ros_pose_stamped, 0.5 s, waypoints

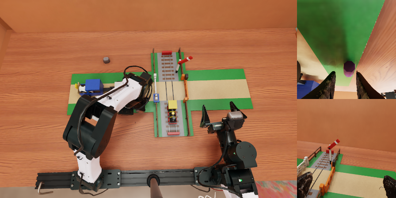R 245 -226 183, 99 9 -5, 9 -99 5, 96. L 297 167 31, 0 51 -86, -100 -4 -3, 31. Camera 61 35 795, 34 -1 -94, -3 -100 0
right_pose: {position: {x: 0.2445, y: -0.2262, z: 0.1826}, orientation: {x: -0.722, y: -0.050, z: -0.690, w: 0.014}}
right_gripper: {position: 0.0961}
left_pose: {position: {x: 0.2966, y: 0.1671, z: 0.0313}, orientation: {x: -0.698, y: 0.665, z: 0.181, w: 0.192}}
left_gripper: {position: 0.0310}

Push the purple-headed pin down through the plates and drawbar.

right_pose: {position: {x: 0.2445, y: -0.2261, z: 0.1827}, orientation: {x: -0.721, y: -0.049, z: -0.691, w: 0.015}}
left_pose: {position: {x: 0.2923, y: 0.1663, z: 0.0221}, orientation: {x: -0.697, y: 0.670, z: 0.184, w: 0.179}}
left_gripper: {position: 0.0321}
